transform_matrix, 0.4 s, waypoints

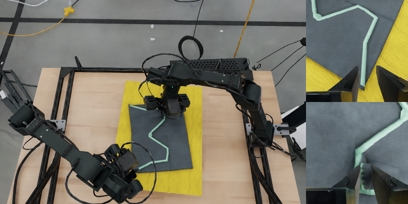R 86 -30 135, -31 19 -93, -21 94 27, 12. L -151 76 173, 28 -53 -80, -83 -55 7, 20. Camera -286 8 1040, 42 1 -91, 2 -100 0
right matrix: -0.927 -0.208 -0.312 0.086 -0.276 0.941 0.193 -0.030 0.254 0.265 -0.930 0.135; gripper: 0.012
left matrix: 0.481 -0.830 0.283 -0.151 -0.642 -0.553 -0.531 0.076 0.597 0.074 -0.799 0.173; gripper: 0.020

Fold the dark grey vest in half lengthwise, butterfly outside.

right matrix: -0.926 -0.213 -0.313 0.086 -0.281 0.940 0.191 -0.030 0.253 0.265 -0.930 0.135; gripper: 0.000
left matrix: 0.795 -0.494 0.352 -0.130 -0.327 -0.838 -0.437 0.026 0.511 0.232 -0.828 0.183
